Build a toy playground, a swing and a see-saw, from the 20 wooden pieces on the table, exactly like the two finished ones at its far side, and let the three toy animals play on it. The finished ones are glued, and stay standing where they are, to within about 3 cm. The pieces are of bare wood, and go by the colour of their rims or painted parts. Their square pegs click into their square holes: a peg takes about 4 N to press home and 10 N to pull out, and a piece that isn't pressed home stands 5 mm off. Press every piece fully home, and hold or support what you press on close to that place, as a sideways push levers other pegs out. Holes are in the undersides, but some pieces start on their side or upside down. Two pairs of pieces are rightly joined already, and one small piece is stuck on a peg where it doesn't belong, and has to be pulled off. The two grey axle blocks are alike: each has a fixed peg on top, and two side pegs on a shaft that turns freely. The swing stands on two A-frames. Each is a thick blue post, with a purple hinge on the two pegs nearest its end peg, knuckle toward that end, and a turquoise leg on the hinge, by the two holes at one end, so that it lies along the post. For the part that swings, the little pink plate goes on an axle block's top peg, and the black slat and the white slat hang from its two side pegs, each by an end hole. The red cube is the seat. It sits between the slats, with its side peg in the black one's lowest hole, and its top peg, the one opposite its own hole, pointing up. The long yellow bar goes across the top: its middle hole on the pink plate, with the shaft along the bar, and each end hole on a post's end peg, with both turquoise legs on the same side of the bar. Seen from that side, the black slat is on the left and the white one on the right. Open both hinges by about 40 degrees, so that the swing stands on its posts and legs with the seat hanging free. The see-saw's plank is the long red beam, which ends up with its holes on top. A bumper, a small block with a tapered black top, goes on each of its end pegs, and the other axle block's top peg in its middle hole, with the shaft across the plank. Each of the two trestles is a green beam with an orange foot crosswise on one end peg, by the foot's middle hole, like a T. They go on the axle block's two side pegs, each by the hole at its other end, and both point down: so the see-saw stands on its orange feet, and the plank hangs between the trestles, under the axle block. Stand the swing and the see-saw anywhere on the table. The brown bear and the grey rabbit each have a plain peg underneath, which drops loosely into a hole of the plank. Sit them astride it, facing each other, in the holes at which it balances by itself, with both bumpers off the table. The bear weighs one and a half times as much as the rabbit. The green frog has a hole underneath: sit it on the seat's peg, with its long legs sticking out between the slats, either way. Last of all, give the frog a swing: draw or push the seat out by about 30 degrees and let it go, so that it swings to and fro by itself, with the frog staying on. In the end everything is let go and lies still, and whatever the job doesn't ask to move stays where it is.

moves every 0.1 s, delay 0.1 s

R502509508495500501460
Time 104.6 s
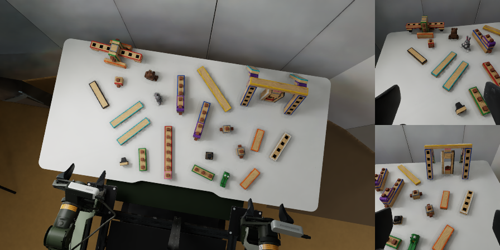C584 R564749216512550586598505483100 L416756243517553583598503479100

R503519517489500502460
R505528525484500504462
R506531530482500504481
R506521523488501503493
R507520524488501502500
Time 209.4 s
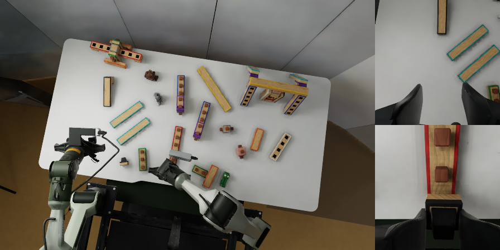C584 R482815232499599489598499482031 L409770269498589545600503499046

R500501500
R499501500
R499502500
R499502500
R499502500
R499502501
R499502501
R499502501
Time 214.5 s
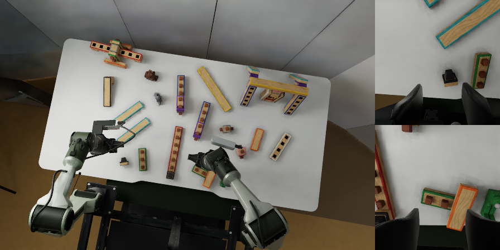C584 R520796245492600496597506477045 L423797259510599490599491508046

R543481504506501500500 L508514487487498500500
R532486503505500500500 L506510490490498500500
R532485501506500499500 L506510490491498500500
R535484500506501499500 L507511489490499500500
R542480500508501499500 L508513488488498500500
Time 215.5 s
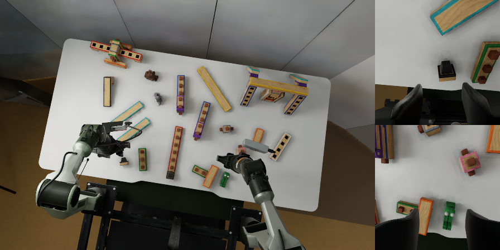C584 R545784247491599514596513474045 L427806253510594468599494513046

R531485495507501496500 L507509490490499501500
R534483492509501495500 L507511490489498501500
R541479490510502494500 L508514488488498502500
R530485492507501495500 L506510490491498502500
R530485490507501494500 L506511490492499501500
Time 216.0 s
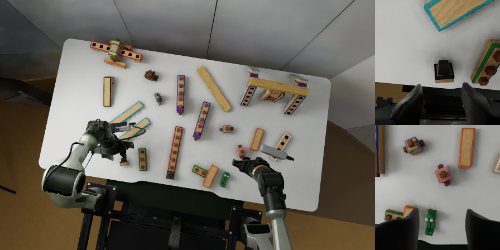C584 R559777245496596527595512473045 L429811250509590457599497515046

R531484489508501493500 L506512490493499501500
R533482487509502492500 L506513489493499501500
R529484489508502493500 L505512492495499501500
R524486489506502493500 L503508494497499501500
R519489490505501494500 L502505496
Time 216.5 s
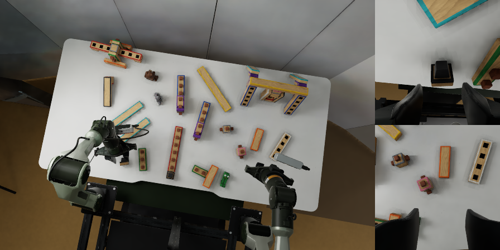C584 R569771242504592538595508471045 L431815248509587451599499516046

R515490491504501494500 L501503496
R513492491503501495500 L501502496
R512493492502501496500 L501502496
R511494492502501496500 L501502496
R510495493502501496500 L500502496
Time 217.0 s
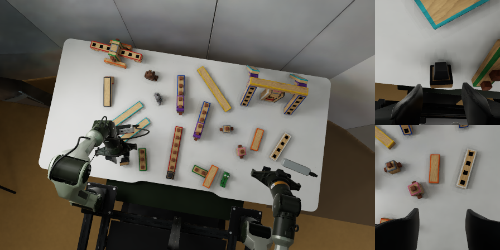C584 R574768240509590542595505470045 L431815248509587451599499516046

R509495493502501496500 L500501497
R508495494501501497500 L500501498
R507496495 L500500498
R505497496
R503498497
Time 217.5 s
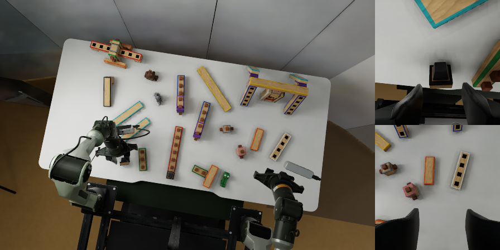C584 R576767239511589544595503469045 L431815247509586450599500517046

R502498497
R502498497
R502498497
R501498498
hold
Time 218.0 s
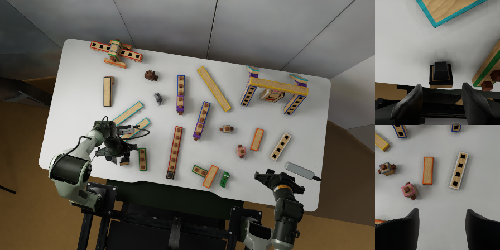C584 R577767239512589544595502469045 L431815247509586450599500517046

hold
hold
hold
L500506497
L501510494
L501513493
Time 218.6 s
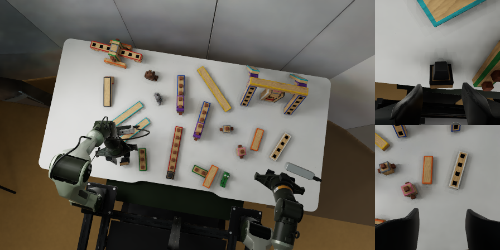C584 R577767238512589544595502469045 L431816246508586450599500517046

L502510496
L501508498501500500500
L501508498
L501509497500500499500
L501509497
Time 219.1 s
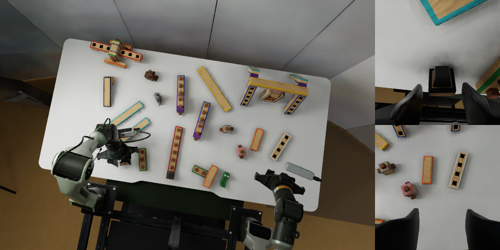C584 R577767238512589544595502469045 L431820244509586450598501518046

L501509497
L501507498
L500505499
L500503500
hold
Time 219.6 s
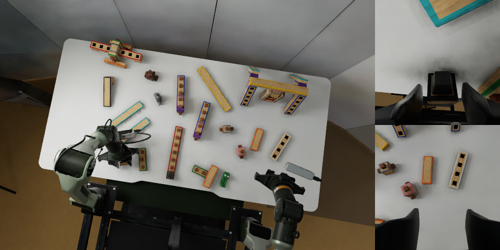C584 R577767238512589544595502469045 L432822243509586449598500519046

hold
hold
hold
L500500500500500500460
L500500500500500500460
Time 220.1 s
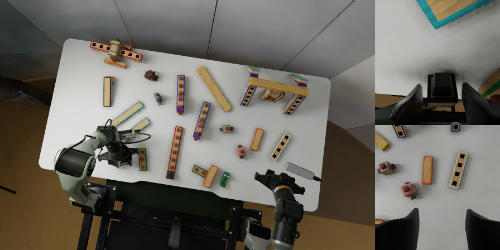C584 R577767238512589544595502469045 L432822243509586450598500518032

L500500500500499500469
L500500500500500500470
L500500500500500500471
L500500500500500500470
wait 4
L495489503502502500490
L491478505503504500490
L477479511505511500490
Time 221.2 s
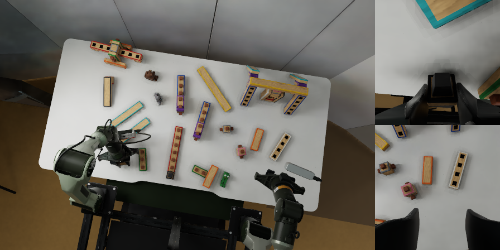C584 R577767238512589544595502469045 L432820244510587452599499517031

L465486514506517501490
L469493514505515501490
L467495516506517501490
L463496519507519501490
L467496518506517501490
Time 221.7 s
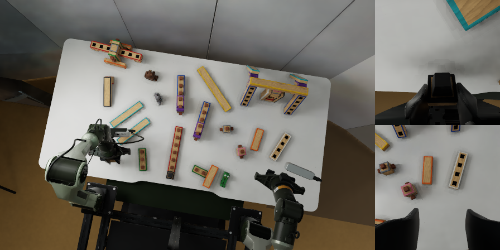C584 R577767238512589544595502469045 L421818247501589455600499500031

L463497518506519502490
L460497519506520502490
L465497518506518502490
L462496518505519503490
L459496517504520503490
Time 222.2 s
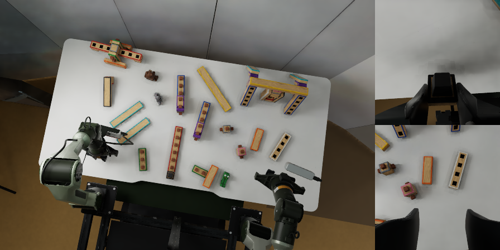C584 R577767238512589544595502469045 L406817251489591460597500474031

L464496516504517503490
L462496514503519503490
L458496513502521504490
L464496512502518503490
L462495510500519503490
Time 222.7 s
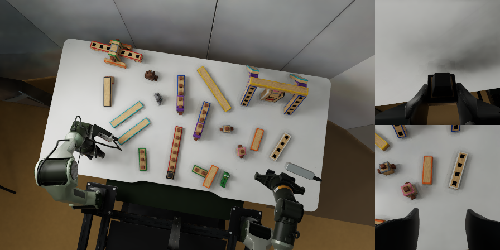C584 R577767238512589544595502469045 L392817254477590464587503451031

L459495508498520503490
L466496507498517503490
L467497506498517503490
L469497505497516503490
L469497505497515503490
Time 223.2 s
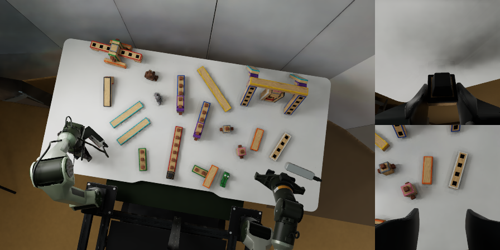C584 R577767238512589544595502469045 L380816255467589467574502433031

L476497504498512502490
L481501504498510502490
L484505504499508502490
L486506504499506502490
L487506503499505501490
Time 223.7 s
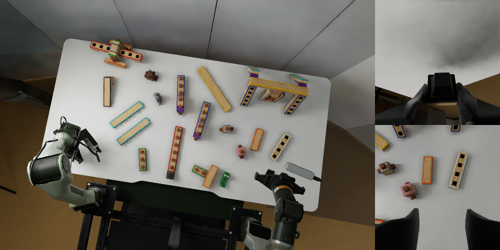C584 R577767238512589544595502469045 L374817255462587468566501425031

L489506502499505501490
L489505502499505501490
L489505502499505502490
L491504501499504502490
L493502501500503501490
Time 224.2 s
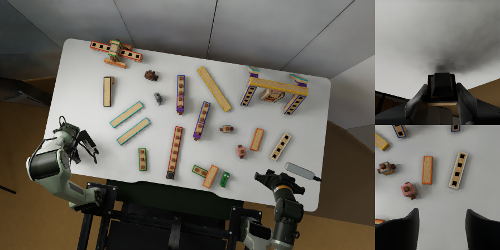C584 R577767238512589544595502469045 L371820255460586468561499421031

L495500501
L496499501
L496499501
L496499501
L497499501
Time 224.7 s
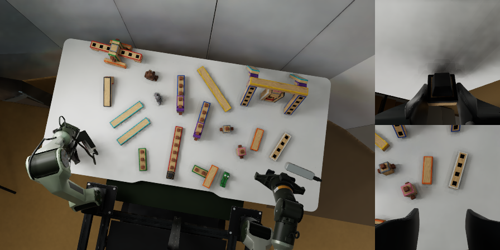C584 R577767238512589544595502469045 L370820255460586469560499420031

L498499501
hold
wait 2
L500502501
L500505501
L500508501
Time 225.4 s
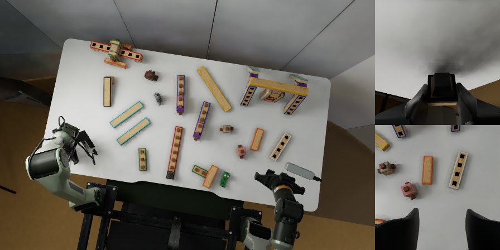C584 R577767238512589544595502469045 L369821255459586469560500420031

L501508501
L501505500
L501503500
hold
hold
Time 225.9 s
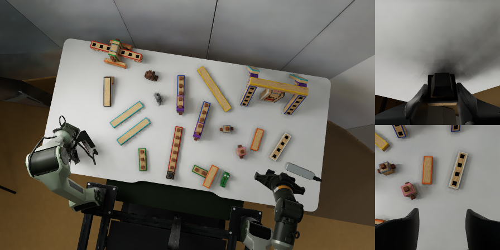C584 R577767238512589544595502469045 L369822255459586469560500420031

L501502500
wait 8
L500501499499500500519
L500501499499500500519
L500501499499500500517
L500499501
L500498502
L500498502
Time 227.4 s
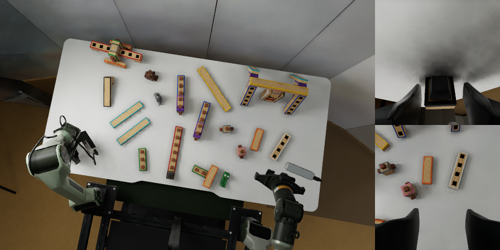C584 R577767238512589544595502469045 L369823255459586468560499420049

L500498502
L500498501
L500498501
L505487505500500501500
L510476510499500502500
L515472512494500508500
L518475511488499513500
L513485505487499515500
L506495500488498516500
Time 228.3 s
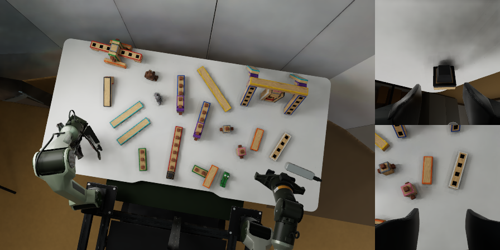C584 R577767238512589544595502469045 L374815260450579465557500418049

L502500496492497511500
L499500496496498507500
L498498498498499503500
L497498498
L498498498
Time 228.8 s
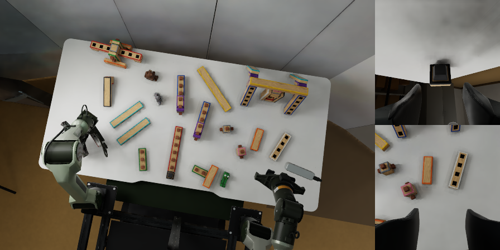C584 R577767238512589544595502469045 L375815260443571458559500420049

L498499498
L498499499
hold
hold
hold
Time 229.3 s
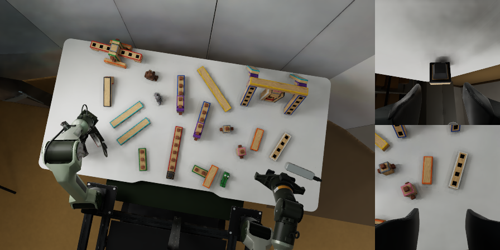C584 R577767238512589544595502469045 L375815260443570457559499420049

L496505497
L493508494500499500500
L491510493
L494509494
L496509494
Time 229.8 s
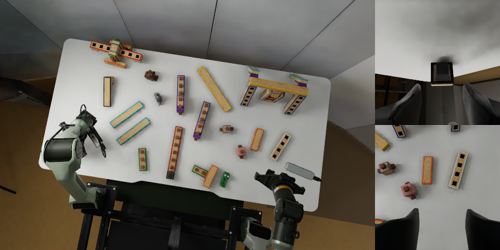C584 R577767238512589544595502469045 L372816258442569456560500420049

L496509495501499499500
L496510494
L495510494
L495509493
L497508494
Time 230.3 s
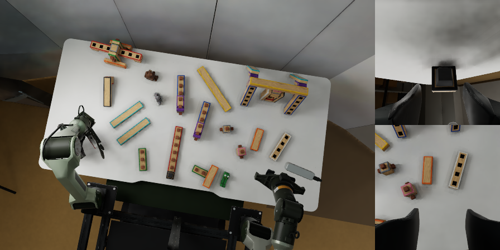C584 R577767238512589544595502469045 L370818257442569456560500420049

L499506495
L501505496
L501504497
L501504497
L501503497
L501503496
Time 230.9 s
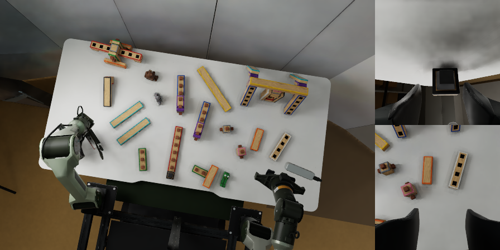C584 R577767238512589544595502469045 L369819257442569457560501420049

L501503497
L501502498
hold
hold
hold
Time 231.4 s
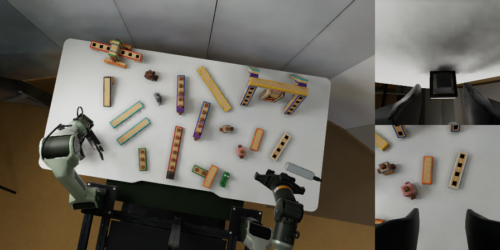C584 R577767238512589544595502469045 L370820256443570457561500420049

L500499500500499500460
L500500500500499500460
L500500500500499500466
L500500500500499500470
L501500499499499500471
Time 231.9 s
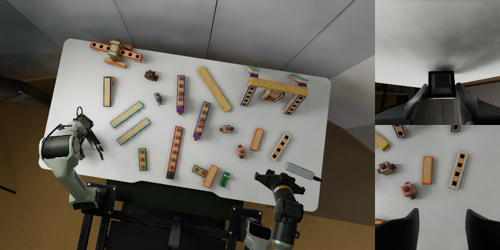C584 R577767238512589544595502469045 L370820256443570457561500421031

L501500500499500500471
L501499500
hold
hold
hold
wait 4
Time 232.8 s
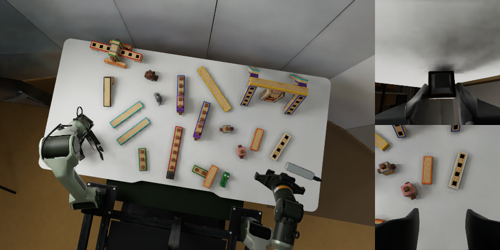C584 R577767238512589544595502469045 L369820256443570456561500421031

L502488504502501500490
L504477508503503500490
L513475519505508500490
L521480527506513500490
L523486529506514500490
L528490529507513498490
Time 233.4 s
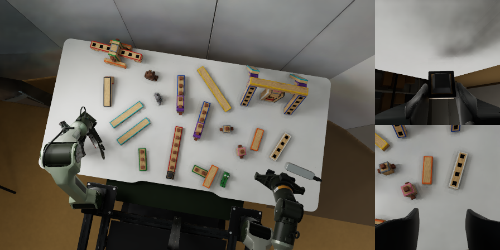C584 R577767238512589544595502469045 L374813262439571464554503416031

L531492528508512497490
L534494528509512496490
L537496526512507491490
L540499526514503487490
L534501522513501487490
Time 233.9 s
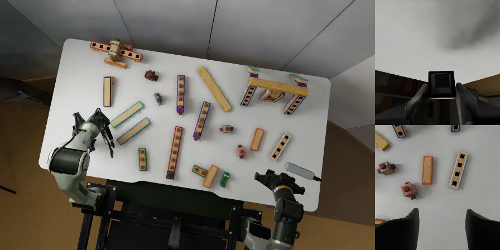C584 R577767238512589544595502469045 L386811271439577480541509409031

L536501522513500486490
L539500523514500484490
L535500521513500486490
L538499522513500485490
L541498523514500484490
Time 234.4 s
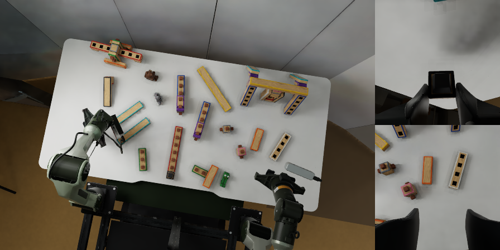C584 R577767238512589544595502469045 L400811278454588491545514412031

L539497522513500485490
L542497522513499484490
L544496523513499483490
L543496522513500484490
L545495522513499483490
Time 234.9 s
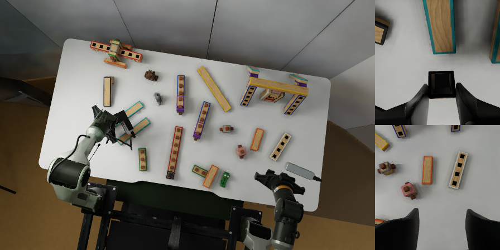C584 R577767238512589544595502469045 L414811283471596501550516415031

L547494522513499483490
L545493521512499483490
L546492520512498483490
L547491520512497482490
L545491519512497483490
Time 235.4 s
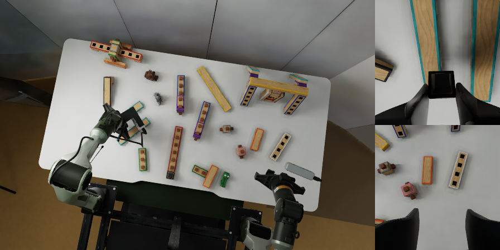C584 R577767238512589544595502469045 L430811288491599511555514418031

L547490519512496483490
L549489518512496482490
L545489517511495483490
L545490517511494483490
L546490517511492482490
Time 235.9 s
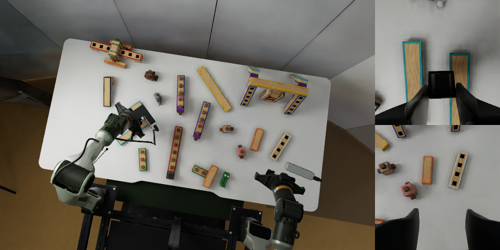C584 R577767238512589544595502469045 L448810292510597520562510422031

L540492516510493484490
L541492516510491484490
L542493516510488483490
L532494514508490487490
L528494515508488487490
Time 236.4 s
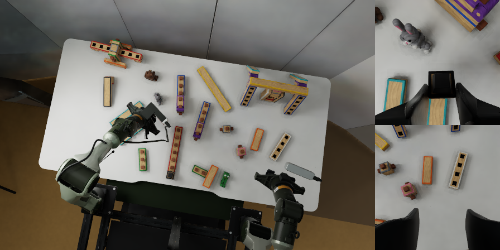C584 R577767238512589544595502469045 L464808295528591531572502431031

L528494516509485487490
L528493518511481487490
L524493518511479487490
L515493517511476489490
L508495516510475491490
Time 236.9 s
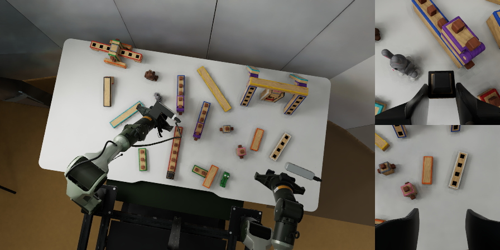C584 R577767238512589544595502469045 L476807300535582546584495446031

L499496513509474494490
L493497511509474497490
L487496507509474499490
L482496505509473501490
L477496500508473503490
